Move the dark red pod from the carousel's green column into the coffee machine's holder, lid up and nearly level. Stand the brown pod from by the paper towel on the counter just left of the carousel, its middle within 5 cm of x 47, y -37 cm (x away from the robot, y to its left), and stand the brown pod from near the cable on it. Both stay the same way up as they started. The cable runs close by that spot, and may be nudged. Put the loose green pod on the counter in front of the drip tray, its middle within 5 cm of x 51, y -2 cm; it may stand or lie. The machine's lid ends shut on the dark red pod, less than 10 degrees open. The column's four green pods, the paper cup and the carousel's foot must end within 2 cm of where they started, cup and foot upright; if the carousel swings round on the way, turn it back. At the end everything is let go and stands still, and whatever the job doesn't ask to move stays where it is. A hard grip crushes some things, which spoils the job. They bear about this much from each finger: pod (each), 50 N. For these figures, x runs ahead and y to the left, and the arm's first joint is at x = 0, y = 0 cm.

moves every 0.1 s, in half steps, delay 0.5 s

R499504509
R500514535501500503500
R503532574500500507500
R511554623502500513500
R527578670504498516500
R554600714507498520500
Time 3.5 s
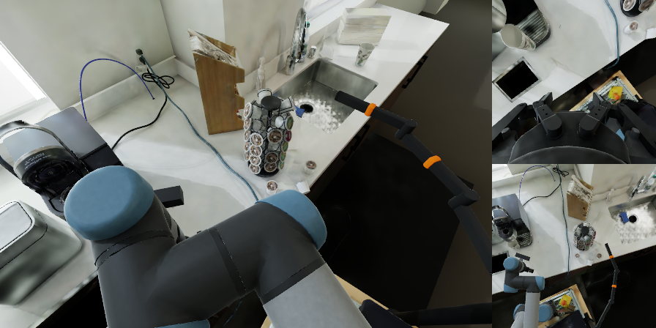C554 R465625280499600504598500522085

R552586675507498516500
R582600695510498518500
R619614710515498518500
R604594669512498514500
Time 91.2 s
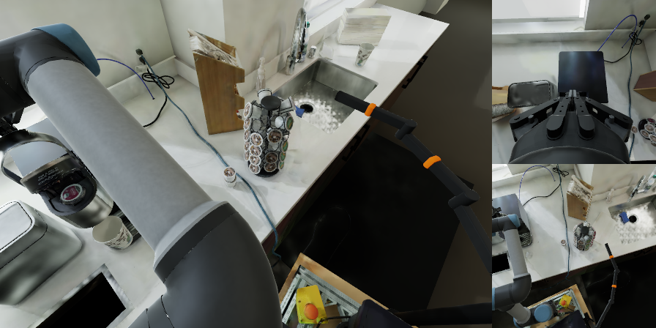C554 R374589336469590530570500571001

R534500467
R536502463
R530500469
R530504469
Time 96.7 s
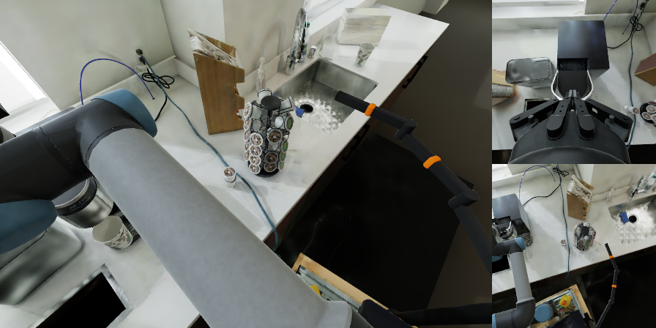C554 R396598314469590531570500571001

R550410451500500500540
R535438465500500500534
R522460478502500501522
R512476488502500501508
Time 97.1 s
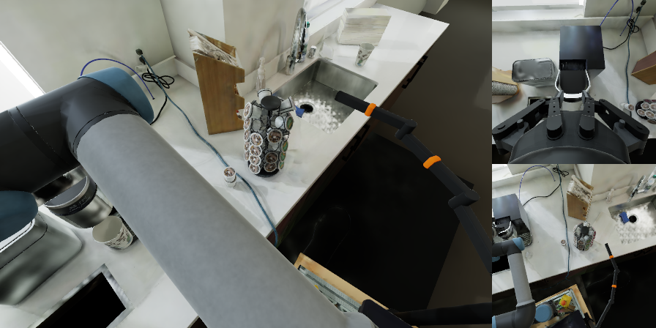C554 R399588311469590530570500571041

R506486494
R503492499
R502494501
R502496501
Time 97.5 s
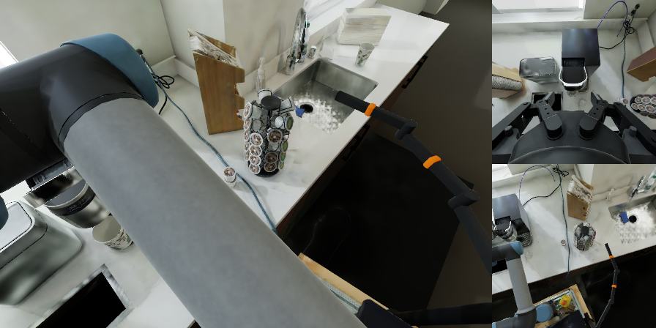C554 R405577305469590530570500572079

hold
hold
hold
hold
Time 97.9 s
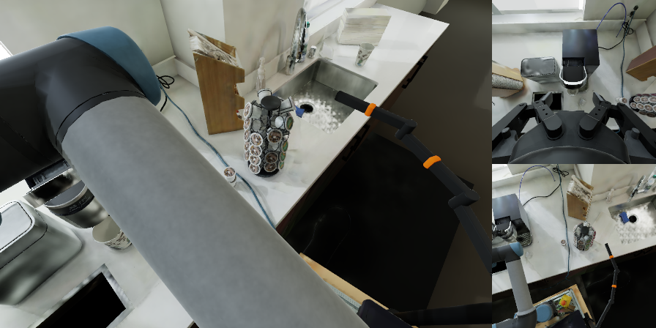C554 R406575304469590531570500572085

hold
hold
hold
hold
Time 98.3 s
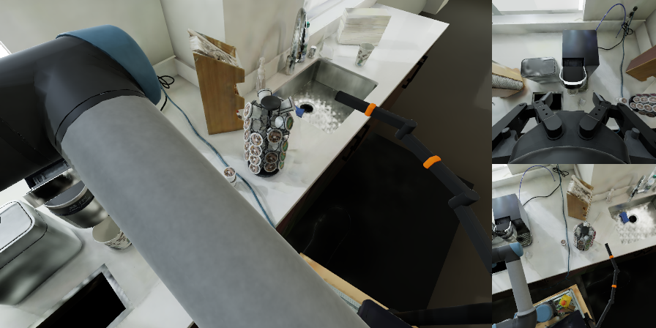C554 R406575304469590531570500572085

hold
hold
hold
hold
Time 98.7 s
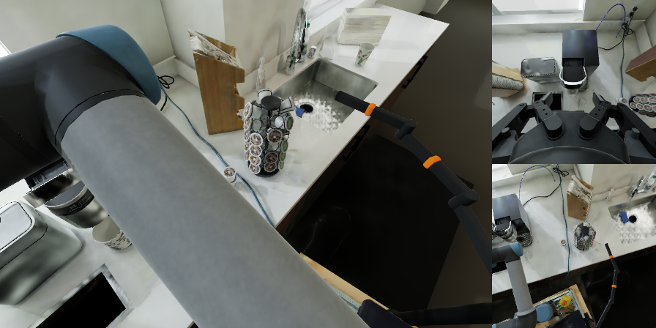C554 R406575304469590531570500572085

hold
hold
hold
hold
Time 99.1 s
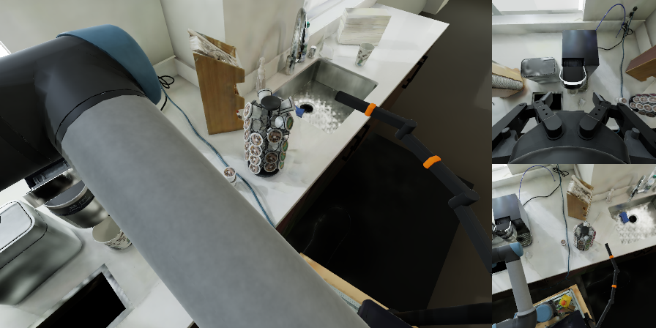C554 R406575304469590531570500572085

done
